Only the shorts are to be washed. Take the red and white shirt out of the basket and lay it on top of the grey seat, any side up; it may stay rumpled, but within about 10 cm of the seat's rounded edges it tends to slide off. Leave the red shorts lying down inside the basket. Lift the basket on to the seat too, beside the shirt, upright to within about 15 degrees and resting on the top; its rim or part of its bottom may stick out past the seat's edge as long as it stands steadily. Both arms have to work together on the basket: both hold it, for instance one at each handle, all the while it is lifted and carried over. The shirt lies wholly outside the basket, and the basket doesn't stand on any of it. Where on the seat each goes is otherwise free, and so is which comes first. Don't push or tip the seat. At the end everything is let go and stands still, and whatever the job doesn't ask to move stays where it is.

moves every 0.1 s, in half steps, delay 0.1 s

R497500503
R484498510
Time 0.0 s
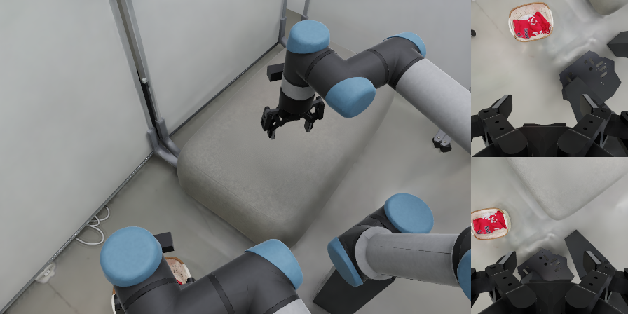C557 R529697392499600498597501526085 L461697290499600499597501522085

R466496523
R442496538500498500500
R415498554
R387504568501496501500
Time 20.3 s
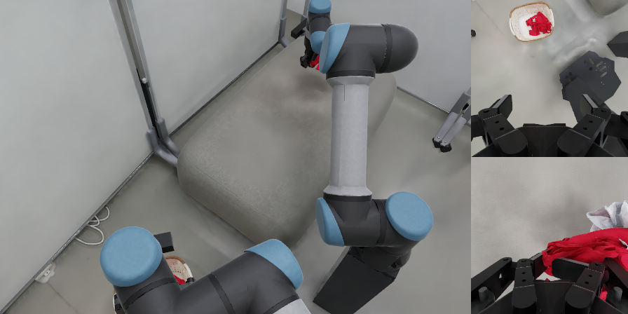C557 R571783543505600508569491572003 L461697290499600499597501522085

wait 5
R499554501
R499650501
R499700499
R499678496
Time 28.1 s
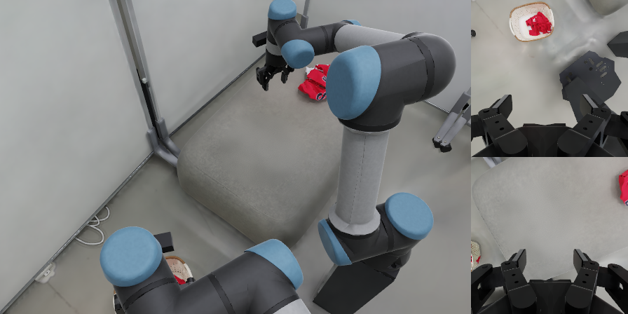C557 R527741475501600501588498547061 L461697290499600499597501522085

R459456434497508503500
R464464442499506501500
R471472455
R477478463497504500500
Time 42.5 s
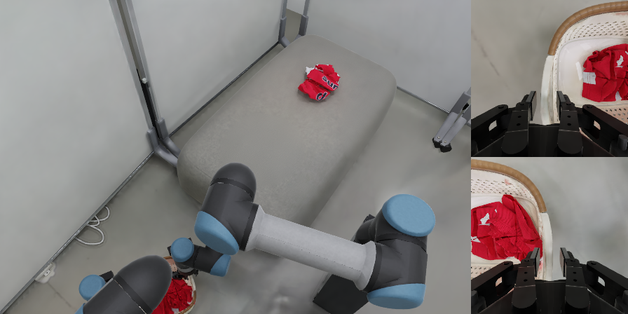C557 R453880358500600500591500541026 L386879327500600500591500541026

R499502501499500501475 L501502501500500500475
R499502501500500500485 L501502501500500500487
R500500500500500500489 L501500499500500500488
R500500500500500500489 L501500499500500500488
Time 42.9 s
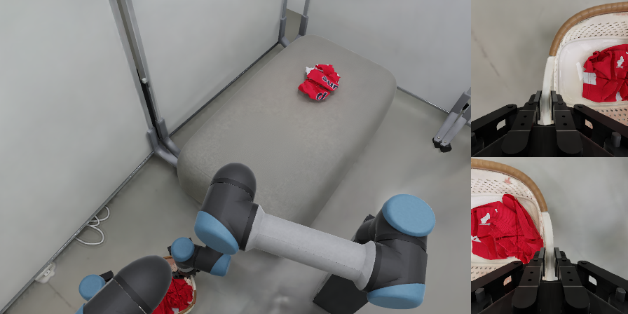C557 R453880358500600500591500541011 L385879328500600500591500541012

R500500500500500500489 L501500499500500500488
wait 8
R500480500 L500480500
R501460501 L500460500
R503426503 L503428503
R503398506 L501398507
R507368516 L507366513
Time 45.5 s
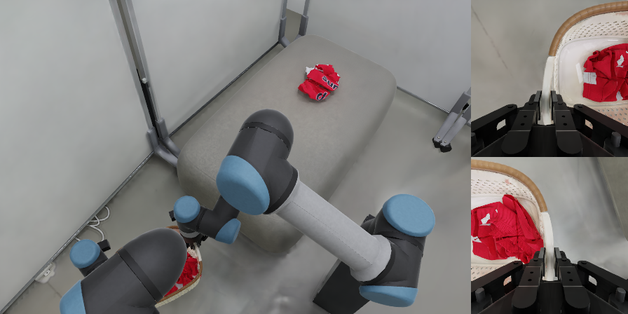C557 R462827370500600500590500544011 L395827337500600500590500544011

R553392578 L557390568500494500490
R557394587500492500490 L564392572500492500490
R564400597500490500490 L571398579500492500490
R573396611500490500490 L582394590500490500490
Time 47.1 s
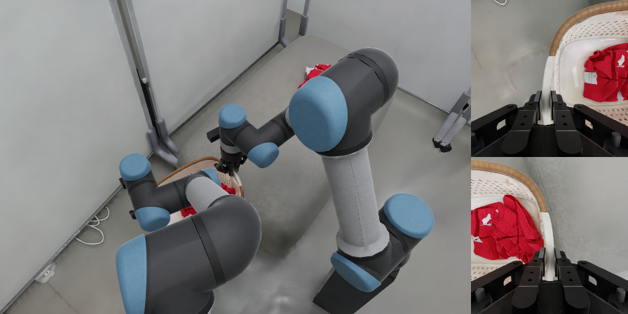C557 R495784419500600499583500555011 L433784378500600499584500555011

R571420601503494500490 L577414590501492501490
R573416606503494500490 L580410593501492501490
R580408616501492501490 L588402601501492501490
R585400627500492500490 L595394611501492501490
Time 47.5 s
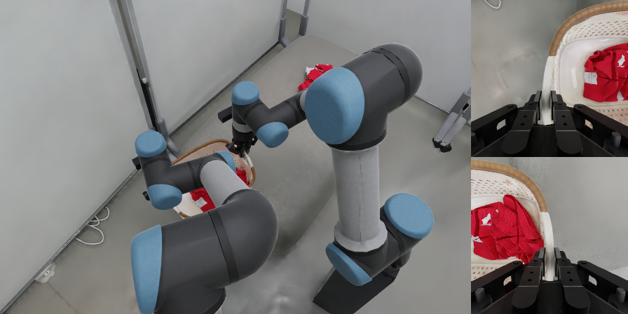C557 R504774432500600499582500557011 L443774389500600499582500557011

R568420599500494500490 L575414589501494501490
R571418601500492500490 L577412590501494501490
R573416606503492500490 L581410594501492501490
R581408617503492500490 L590402603501492501490
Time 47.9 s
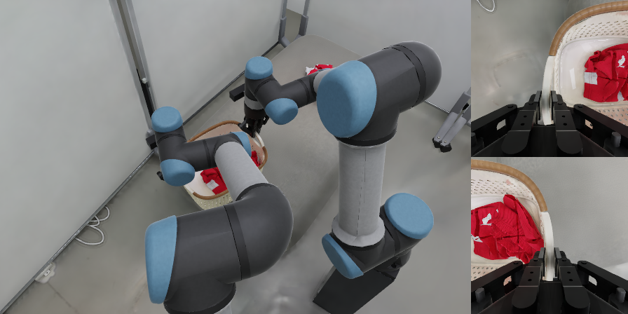C557 R513765445500600499580500560011 L454765400500600499580500560011

R571422604503492500490 L580416590503492500490
R558438586501494501490 L567432575503494500490
R547454566 L553450558
R537466554500496500490 L541464546500496500490
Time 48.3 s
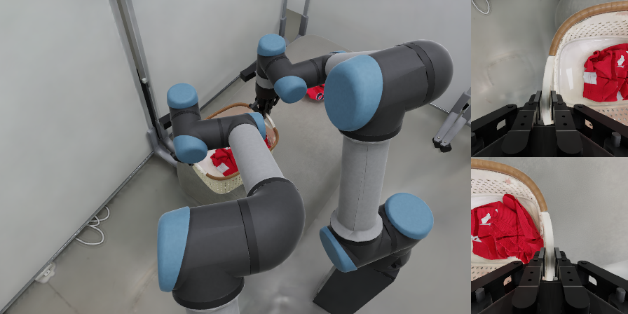C557 R521756457500600499578500563011 L463756411500600500578500562011

R533472547 L536472541
R530476544 L533478538500496500490
R528478542501496499490 L531480537
R526482539 L530482532500496500490
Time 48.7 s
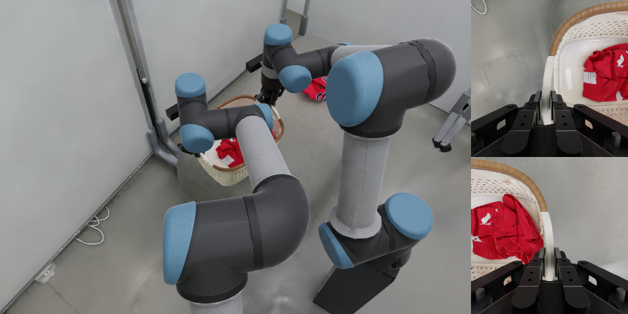C557 R525753463500600499577501564011 L468752416500600500577500563011

R527490538 L530488535
R528496539 L530496535
R530502538 L530500538
R531504539 L530504538
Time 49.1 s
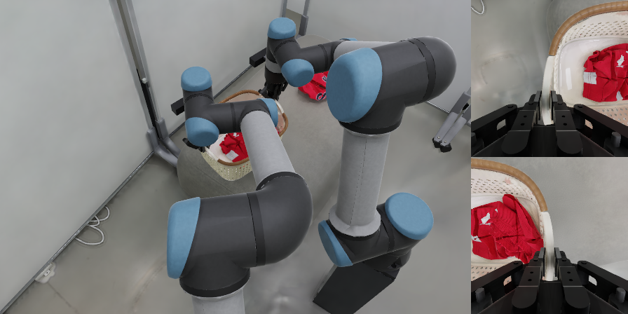C557 R528752468500600500576500565011 L472751420500600500577500564011

R533506538 L531506539
R533508538 L531506539
R534508539 L531508539
R528508534 L527506535
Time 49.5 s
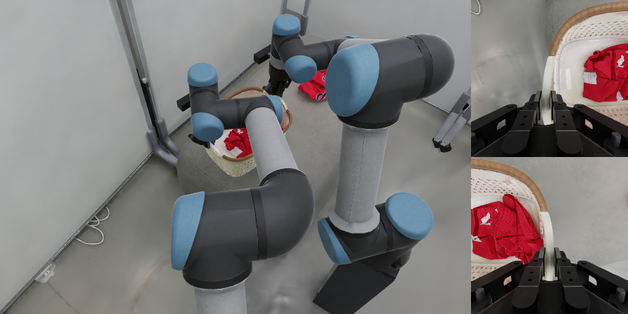C557 R531753472500600500576500565011 L475752424500600499576500565011

R527512532 L526510534
R526516531 L524516532
R524522532 L524520532
R524526532 L524524532
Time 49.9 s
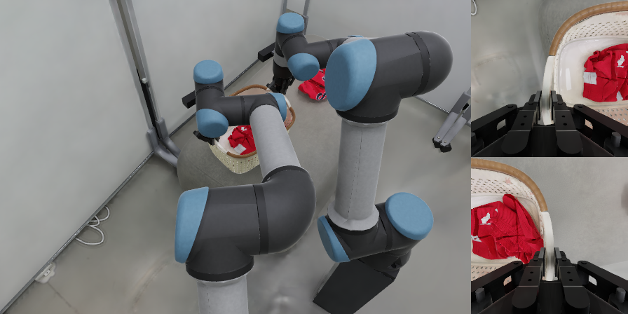C557 R535755476500600499576500565011 L478754428500600499576500565011

R526528534 L524526532
R526528534 L524526532
R527528532 L524526532
R524524530 L521524530
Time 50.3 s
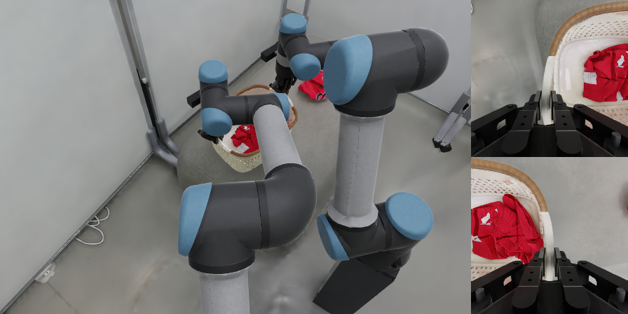C557 R537758480500600499576500565011 L481757432500600499576500565011

R524524530 L521524530
R523526528 L521526530
R524528530 L521528530
R523530531 L521530530
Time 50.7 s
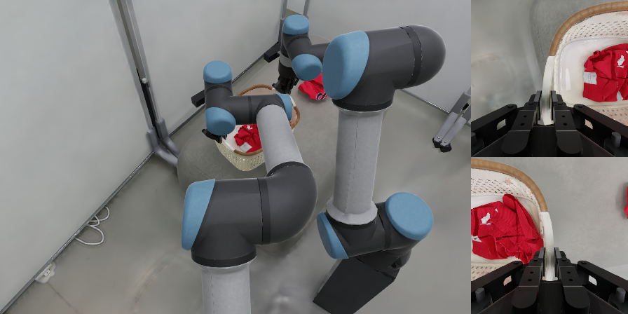C557 R540762483500600499576500565011 L484761435500600499576500565011

R523532531 L523530531
R523532531 L523530531
R524532530 L523530531
R523528528 L520528528
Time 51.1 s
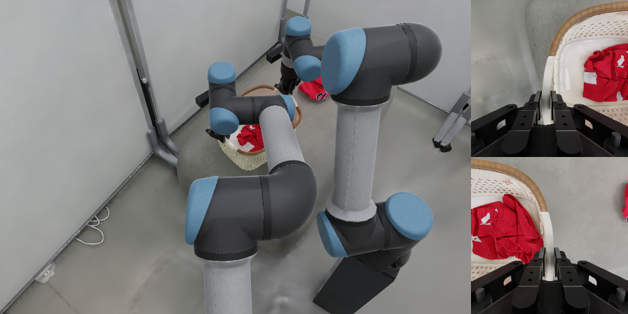C557 R543766486500600499576500565011 L486765438500600499576500565011

R523528528 L520528528
R521528527 L520528528
R523530528 L520530528
R523532528 L521532530
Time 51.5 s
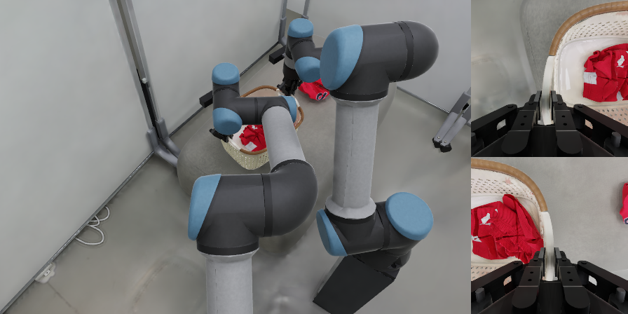C557 R545770489500600499576500565011 L489769441500600499576500565011

R523532528 L521532530
R523532528 L521532530
R523532528 L520530528
R517524523 L516524524
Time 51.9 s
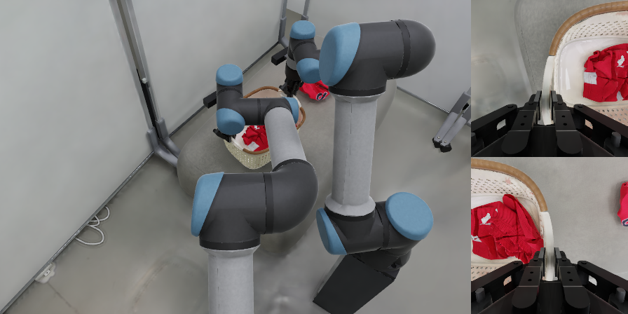C557 R547774492500600499576500565011 L491773444500600499576500565011

R514524520 L513524518
R511524517 L510524516
R510524513 L509524514
R510524513 L507524513
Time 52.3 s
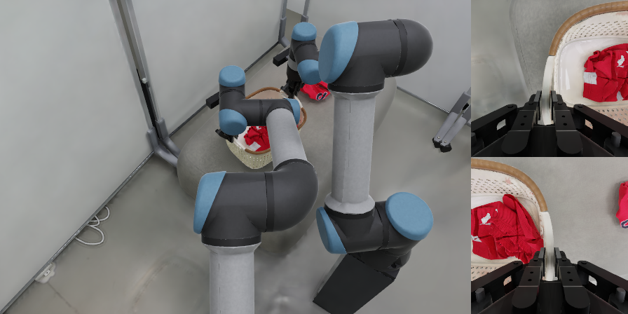C557 R549777494500600499576500565011 L493777446500600499576500565011

R509524511 L506522511
R507522510 L507520510
R507520510 L506518508
R507518510 L506516508
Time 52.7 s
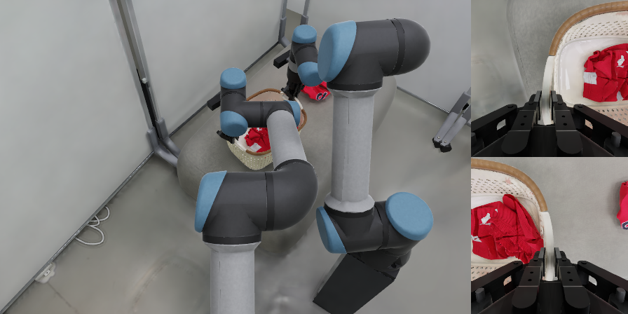C557 R550781495500600499576500565011 L494780447500600499576500565011

R506514508 L506514508
R506512508 L504512507
R506512506 L503512508
R506510506 L503510506
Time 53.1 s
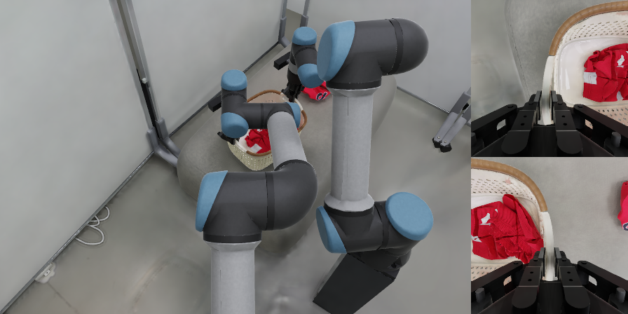C557 R550783496500600499576500565011 L494782448500600499576500565011

R504510504 L503510506
R504508504 L501508504
R503508503 L501506504
R503506503 L501506504
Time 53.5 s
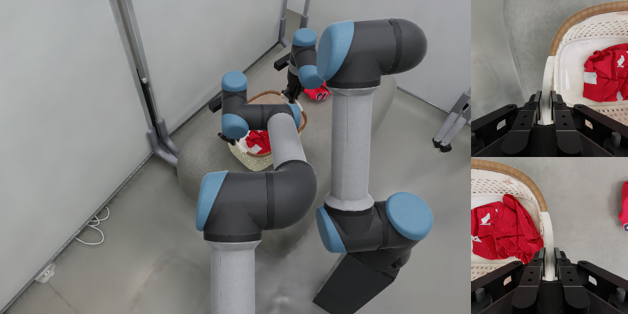C557 R551784496500600499576500565011 L494784448500600499576500565011

R503506503 L500506503
R503506503 L500506503
R503506503 L500506503
R503506503 L500506503
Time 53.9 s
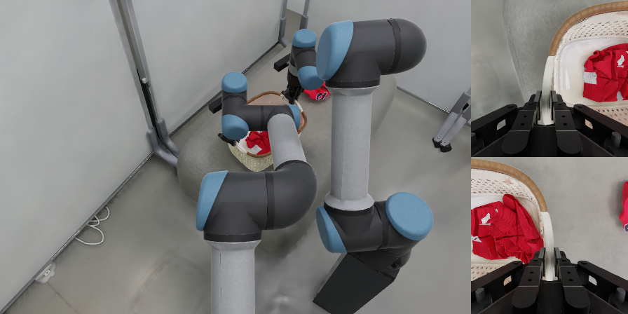C557 R551785496500600499576500565011 L495785448500600499576500565011

R503506503 L500506503
R503506503 L500506503
R503506503 L500506503
R503506503 L500506503
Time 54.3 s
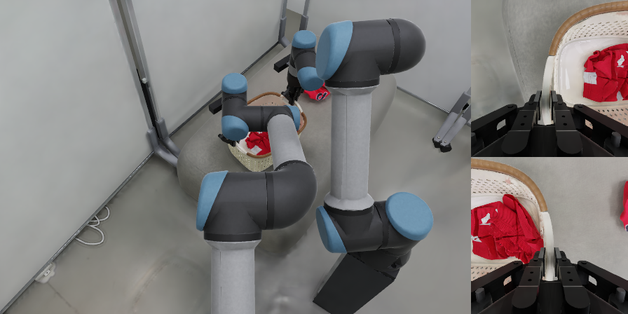C557 R551786496500600499576500565011 L495786448500600499576500565011

R503504503 L500504503
R503502503 L500502503
hold
hold
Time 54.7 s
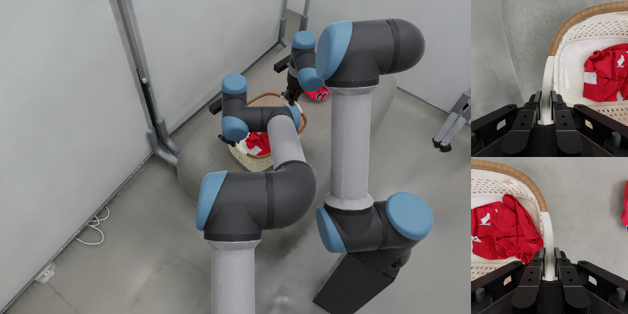C557 R551787496500600500576500565011 L495786448500600499576500565011

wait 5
R503500503500500500520 L500500503500500500519
R503500503500500500520 L500500503500500500519
R503500503500500500520 L500500503500500500519
R501500501500500500520 L500500503500500500519
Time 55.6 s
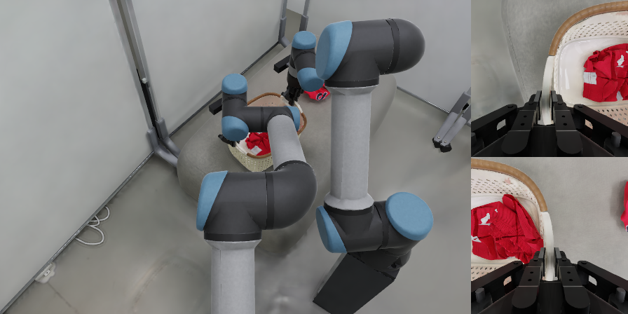C557 R551787496500600500576500565013 L495786449500600499576500565015

R501500501500500500515 L500500503500500500513
hold
hold
hold
